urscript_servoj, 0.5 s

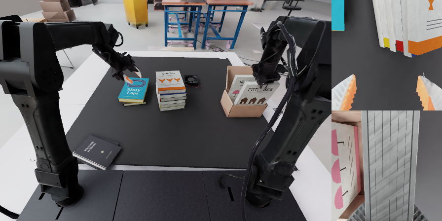R joints -11 110 102 -73 9 74, 375 -412 185, 11 -19 -97, -99 0 -11, 22. L joints -8 111 101 -58 30 -19, 428 129 197, 21 -54 -81, 0 -83 56, 48. Camera -132 -9 539, 72 0 -70, 0 -100 0
servoj([-0.1844, 1.9178, 1.7766, -1.2768, 0.1616, 1.2947]) # right
rq_move(193) # right
servoj([-0.1344, 1.9453, 1.7664, -1.0194, 0.5311, -0.3291]) # left
rq_move(119) # left

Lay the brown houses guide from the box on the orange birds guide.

servoj([-0.2952, 1.4340, 1.4478, -1.0364, 0.0089, 1.2246]) # right
rq_move(255) # right
rq_move(122) # left
